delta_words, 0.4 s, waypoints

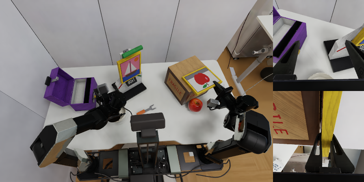R 408 652 432, -36 4 93, -3 -100 3, 16. L -168 631 391, -32 30 90, 93 -9 36, 88. Camera 829, -2 86 52, 100 2 0

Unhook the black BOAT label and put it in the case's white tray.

R left 3 up 19 near 1 tipnear 1 tipleft 1 close 16 L right 107 down 46 away 36 tipaway 2 ccw 3 tipleft 5 open 1
